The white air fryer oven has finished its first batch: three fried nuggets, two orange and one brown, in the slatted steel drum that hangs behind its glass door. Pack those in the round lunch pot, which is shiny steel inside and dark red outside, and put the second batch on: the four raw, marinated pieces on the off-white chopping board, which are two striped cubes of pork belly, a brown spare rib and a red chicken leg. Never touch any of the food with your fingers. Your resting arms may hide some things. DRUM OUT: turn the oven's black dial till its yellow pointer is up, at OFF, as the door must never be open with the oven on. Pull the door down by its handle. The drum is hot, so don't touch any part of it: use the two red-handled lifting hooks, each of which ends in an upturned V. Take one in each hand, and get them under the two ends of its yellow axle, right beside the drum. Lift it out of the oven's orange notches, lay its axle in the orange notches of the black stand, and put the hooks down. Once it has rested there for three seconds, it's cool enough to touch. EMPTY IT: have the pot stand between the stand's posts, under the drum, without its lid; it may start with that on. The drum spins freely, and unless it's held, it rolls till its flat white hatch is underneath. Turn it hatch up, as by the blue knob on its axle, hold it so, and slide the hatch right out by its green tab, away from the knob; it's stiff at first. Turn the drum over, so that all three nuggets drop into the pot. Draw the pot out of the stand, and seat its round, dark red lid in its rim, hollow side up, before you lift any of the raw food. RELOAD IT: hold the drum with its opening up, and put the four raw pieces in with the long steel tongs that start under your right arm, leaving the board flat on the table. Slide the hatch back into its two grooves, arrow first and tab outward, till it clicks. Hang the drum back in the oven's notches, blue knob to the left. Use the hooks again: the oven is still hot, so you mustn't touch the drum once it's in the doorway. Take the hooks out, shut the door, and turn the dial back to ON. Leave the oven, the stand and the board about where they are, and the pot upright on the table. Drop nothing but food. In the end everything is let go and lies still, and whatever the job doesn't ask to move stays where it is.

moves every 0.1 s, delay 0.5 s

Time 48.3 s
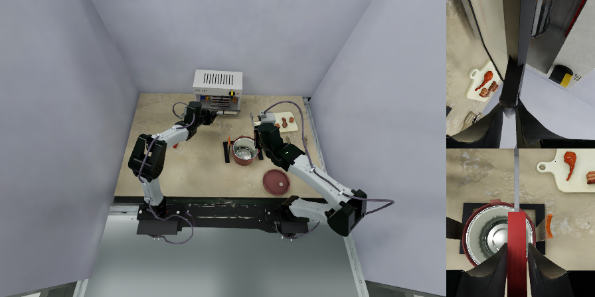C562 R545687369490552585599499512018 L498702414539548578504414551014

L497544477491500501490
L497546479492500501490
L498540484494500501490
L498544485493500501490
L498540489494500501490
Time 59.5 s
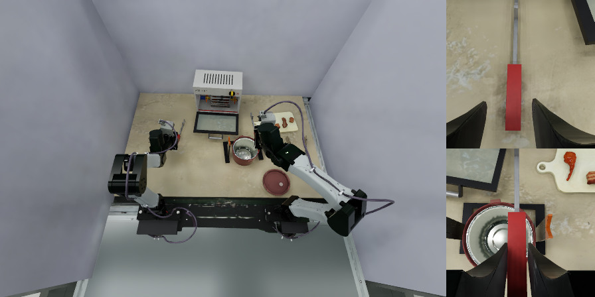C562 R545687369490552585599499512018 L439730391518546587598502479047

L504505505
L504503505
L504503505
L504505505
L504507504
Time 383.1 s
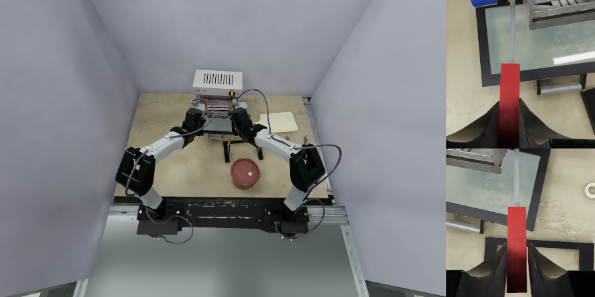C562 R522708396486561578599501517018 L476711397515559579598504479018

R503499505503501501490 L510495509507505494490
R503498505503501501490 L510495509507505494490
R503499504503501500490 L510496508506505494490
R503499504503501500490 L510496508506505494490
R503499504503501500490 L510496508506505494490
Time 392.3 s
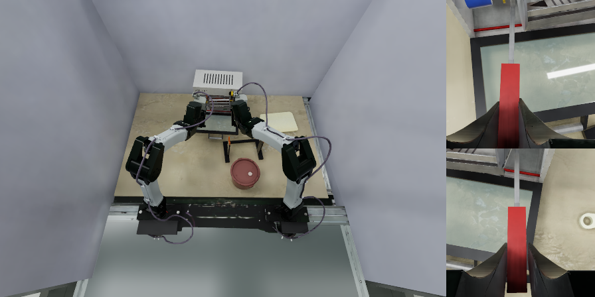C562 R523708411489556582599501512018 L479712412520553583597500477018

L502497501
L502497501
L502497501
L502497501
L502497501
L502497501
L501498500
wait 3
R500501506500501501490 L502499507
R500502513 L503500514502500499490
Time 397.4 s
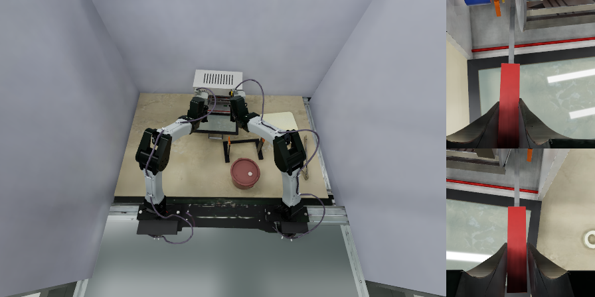C562 R523714422493557582600501508018 L481717423518552583598499479018

R504519498496501497490 L497521496495500502490
R504520497496501497490 L497523496494500502490
R504518497496501497490 L497521495494500502490
R504516496496501497490 L497519495495500502490
R504514496496500497490 L497516494495500502490
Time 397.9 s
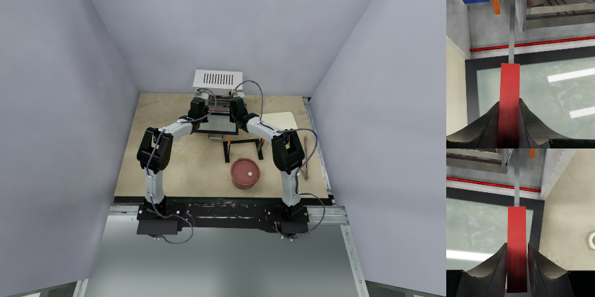C562 R522717422492557582600501509018 L481719424518553583598499479018

R504513495496500497490 L497515494495500502490
R504513495496500497490 L497515494495500502490
R503513495496500497490 L497515494495500502490
R504513495496500497490 L497515494495500502490
R504513495496500497490 L497515494495500502490
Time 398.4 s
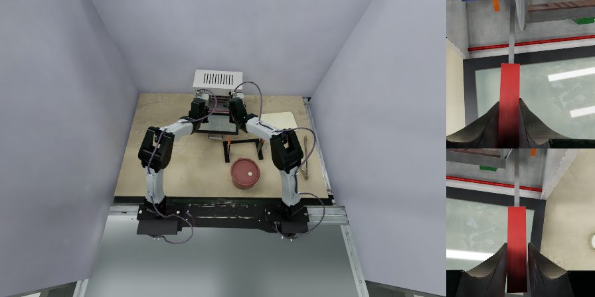C562 R522719423492558581600501509018 L481721424518553583598500479018

R504513495496500497490 L497515494495500502490
R503513495496500497490 L497513493495500502490
R503513495496500497490 L497511493496500502490
R504512495496500497490 L497509493496500502490
R504512495496500497490 L497509493496500502490
R504511494496500497490 L497508493496500502490
R504511494496500498490 L497509493496500502490
R504511494496500498490 L497509493496500502490
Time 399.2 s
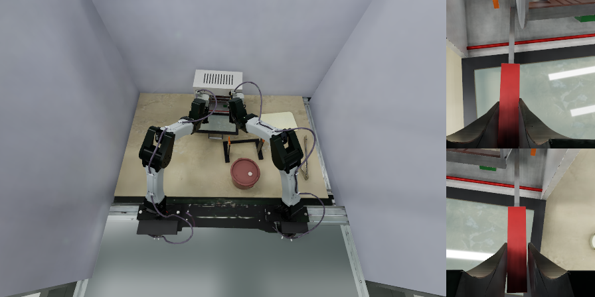C562 R522719423492558581600501509018 L481722425517554582598500479018

R504511494496500497490 L497509493496500502490
R503511494496500497490 L497508493496500501490
R503511494496500497490 L497509493496500501490
R504511494496500498490 L497508493496500501490
R504511494496500498490 L497509493496500501490
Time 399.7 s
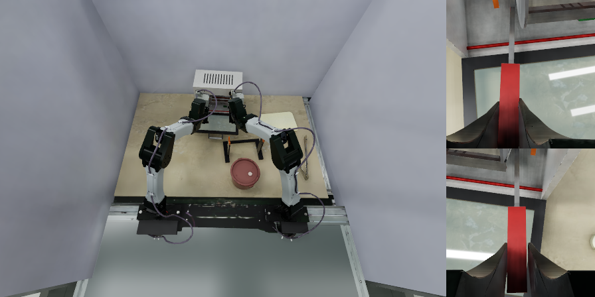C562 R522719423493558581600501509018 L481722425517554582598500479018

R504511494496500497490 L497508493496500501490
R504511494496500497490 L497508493496500501490
R504511494496500497490 L497509493496500502490
R504511494496500498490 L498508493496500501490
R504511494496500498490 L497508493496500501490
R504511494496500497490 L497508493496500501490
R503511494496500497490 L498509493496500501490
R503511494496500498490 L498508493496500501490
R504511494496500498490 L498508493496500501490
R504511494496500497490 L498508493496500501490
R504511494496500497490 L498509493496500502490
R504511494496500497490 L497508493496500502490
R504511494496500498490 L498508493496500501490
R504511494496500498490 L498507494497500501490
R504511494496500497490 L498507494497500501490
R504511494496500497490 L498507494497500501490
R503511494496500497490 L498507494497500501490
R504511494496500498490 L498507494497500501490
R504511494496500498490 L498507494497500501490
R504511494496500497490 L498507494497500501490
R503511494496500497490 L498506495
R503511494496500498490 L499505496
R504511495496500498490 L499504497
R504511494496500497490 L499503497
R504511494496500498490 L499502498
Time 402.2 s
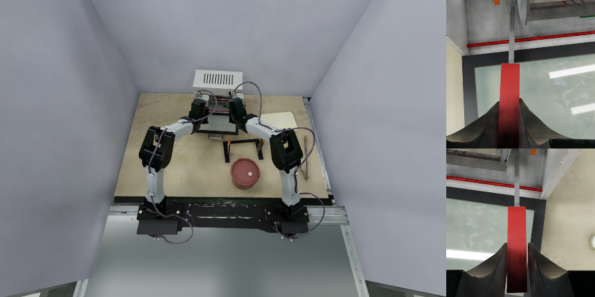C562 R522719423493558581600501509018 L481723424517555582598500479018

R503511494496500497490 L500502498
R504511494496500497490 L500502498
R503511494496500498490 L500502498
R504511494496500497490 L500502498
R504511494496500497490 L500502498
R504511494496500498490 L500502498
R504511494496500498490 L499502498
R504511494496500497490 L500502498
R503511494496500497490 L500502498
R504511494496500497490 L500502498
R504513492496500497490 L499502498
R504515490495500497490 L499502498
R503515489495500497490 L500502498
R505515490495500497490
R505515490495500497490
R504515490495500497490
R504515490495500497490
R505515490495500497490
R505515490495500497490
R505515490495500497490
R504515490495500497490
R505515490495500497490 L500498501
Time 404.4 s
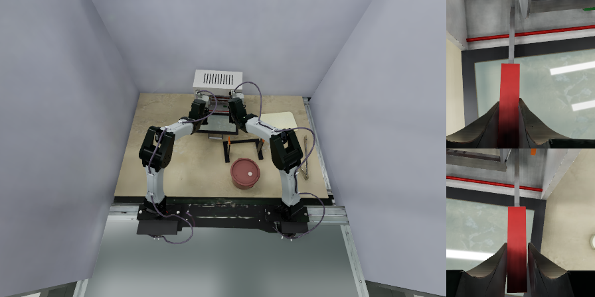C562 R522719423493558581600501509018 L480724423517557580598501479018

R505515490495500497490 L500498501
R505515490495500497490 L500498501
R505515490495500497490 L500498501
R505515490495500497490
R504515490495500497490
R504514491496500497490
R503511492496500497490
R503509493497500498490
R502508494497500498490
R502508494497500498490
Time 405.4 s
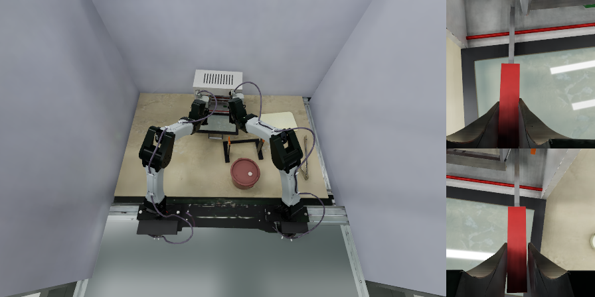C562 R522720423493558581600500509018 L480725423517557580598501479018

R502507495497500498490
R502506495497500498490
R502507494497500498490
R502506495497500498490
R502506495497500498490
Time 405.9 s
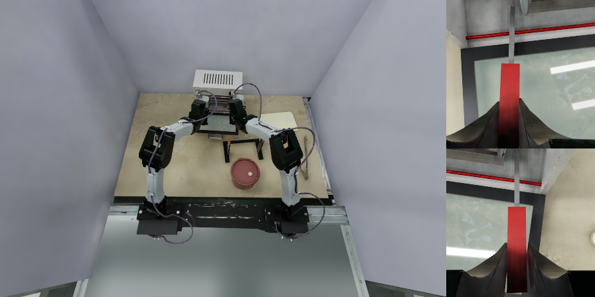C562 R522721422493559580600500509018 L480725423517557580598501479018

R502506495497500498490
R503505485497499498490 L499498490
R505503476496498497490 L499497479499501501490
R506500467496498497490 L496496469
R504487466498497498490 L495489466499502501490
R504472466501497500490 L496480467501502500490
R505468467502497501490 L498477468502502499490
R507463468504497502490 L497473467504502498490
R507459468505497503490 L497470466505502498490
R513458469504498502490 L487478467505501498490
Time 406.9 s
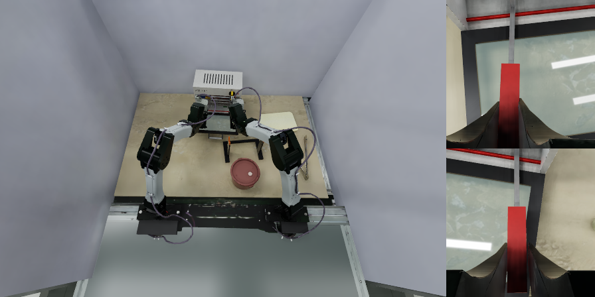C562 R524727416494564577599497510018 L478727417516560578598501479018

R518458470503499502490 L478486469505501499490
R524461471 L470496470504500499490
R528465469501500499490 L465503474504500500490
R531469468 L462503480505500500490
R531472468 L464502483506501500490
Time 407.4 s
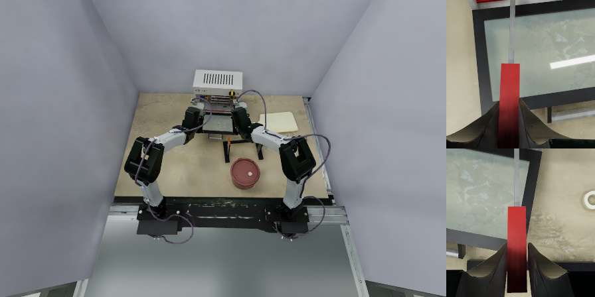C562 R526717404491562578599498513018 L475718405518557580598501478018

R532472468 L465504491507502500490
R533473468499500497490 L465508498507502500490
R532474467499500497490 L466511504507503500490
R532476466498500497490 L469515506507503500490
R532476466498500497490 L473518508506504500490
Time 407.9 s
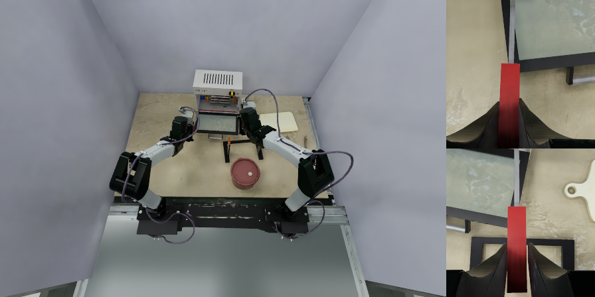C562 R532703394488558581599501514018 L461719393517556581598500480018

R532478467497500496490 L476524508505505500490
R535482467498500496490 L485528506504505500490
R538485468498500496490 L493528504504505500490
R538487470499500496490 L502524503504505501490
R539504479500500497490 L504520504504505500490
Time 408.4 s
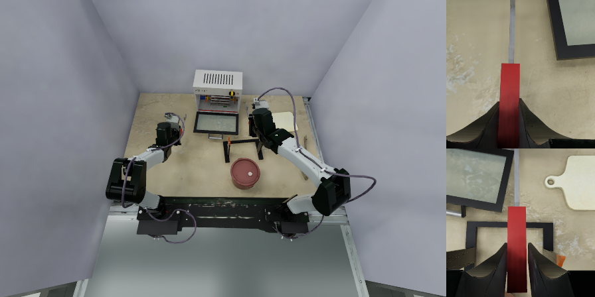C562 R542689384489556582599502513018 L445723392514552584599500483018

R538522487501500497490 L503518504504503501490
R537535494501500496490 L502517503503503500490
R529536500504499497490 L502515502503502501490
R520530504507497499490 L502512501502502500490
R515526506510497501490 L501510500
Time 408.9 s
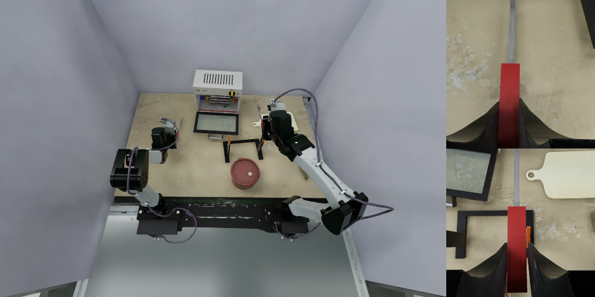C562 R554679374491553584599502510018 L439734393516551584598499481018

R512527507510497501490 L501507499
R509528507510497501490 L501506498
R507528507509497500490 L501506498
R507528506509497500490 L501507497
R508527507510498500490 L501507497
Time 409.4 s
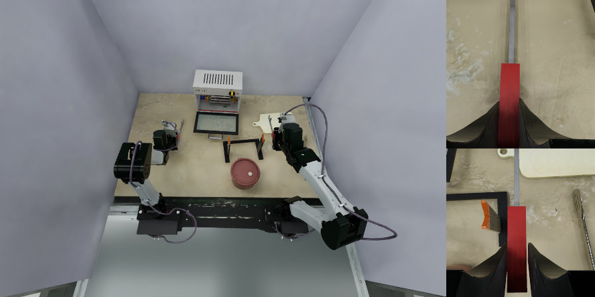C562 R569696369496556582600499506018 L440739394517549585598500480018

R509527507510498501490 L501507497
R508528508510498500490 L501508496
R508530508509498500490 L501508496
R506527509509497500490 L501508496
R503521510509497500490 L501508496
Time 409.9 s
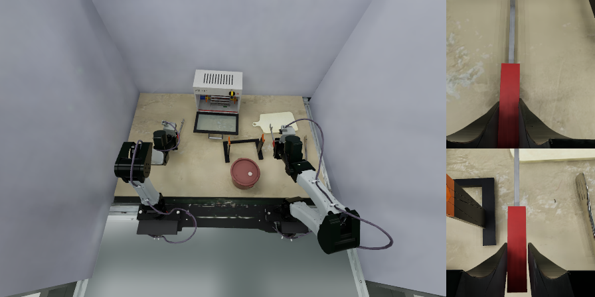C562 R574713368496555584600499506018 L440739395518548586598500480018

R501513512510497500490 L501508496
R498506513511497500490 L501507497
R499498512511498500490 L501504498
R499497511510499499490 L501502499
R500497511509499499490 L500502499
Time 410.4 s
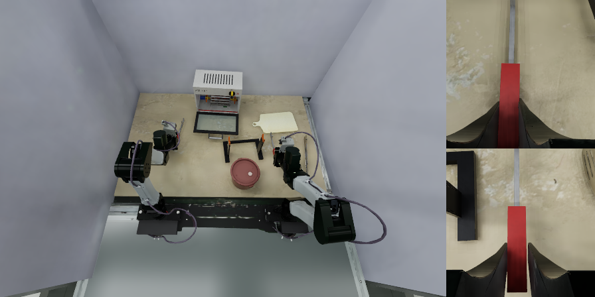C562 R578731366496555584600500505018 L440739395518548586598500480018

R500501508507499499490 L500502499
R501503505505499499490 L500502499
R500501505505499499490 L500502499
R500497506505499499490 L500502499
R500499505505499499490 L500502499
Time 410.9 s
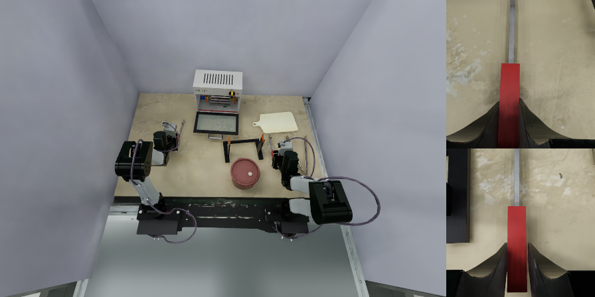C562 R578737367495551586600500506018 L440740394518548586598500479018

R501501503504499499490 L500502499
R501502502504499499490 L500502499
R501500502503499499490 L500502498
L500501498
R501501498 L500501499
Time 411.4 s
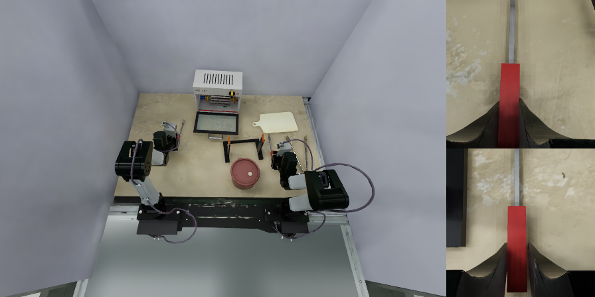C562 R578740368495550587600500506018 L440740394519548586598500479018

R501501498
R501501498 L500501499
R501501498 L500501499
R501501498 L500501499
R501501498 L500501499
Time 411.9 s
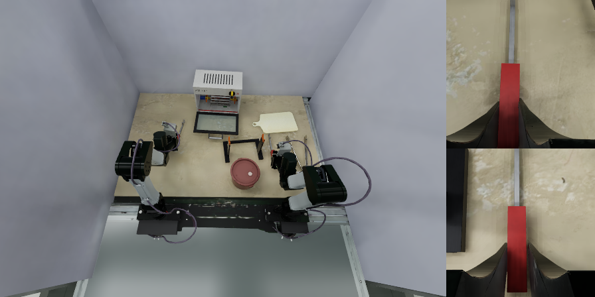C562 R578740369494547588600500506018 L440741394519548586598500479018

R501501498 L500501499
R501501498
hold
hold
hold
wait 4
